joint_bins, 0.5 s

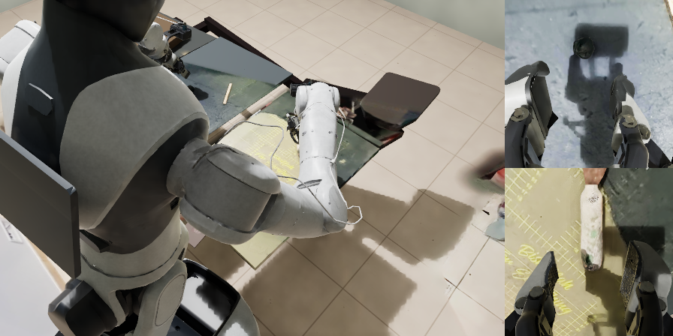R joints -43 -72 49 -75 -54 -5 71, 536 -92 83, 35 27 -90, 61 -79 0, 59. L joints 67 -68 -94 -89 66 -5 -77, 502 389 113, 48 0 -88, 0 -100 0, 49. Camera -255 -470 982, 51 37 -78, 59 -81 1

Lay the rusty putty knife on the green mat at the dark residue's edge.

126 135 132 110 132 132 141 126 128 128 128 128 128 128 128 105
